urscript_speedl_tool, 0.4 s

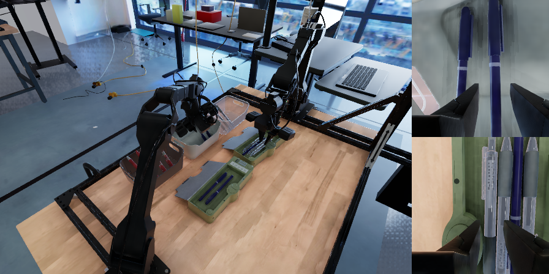R 227 570 662, -17 97 -17, -69 0 73, 18. L -32 569 744, 15 93 33, -81 31 -50, 24. Camera 629, 0 64 77, 100 0 0

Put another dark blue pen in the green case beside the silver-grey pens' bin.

speedl(in_tool([0.006, 0.002, -0.086, 0.00, 0.00, -0.02]), a=5) # right
rq_move(201) # right
speedl(in_tool([0.000, -0.004, -0.005, 0.01, 0.01, 0.03]), a=5) # left
rq_move(255) # left
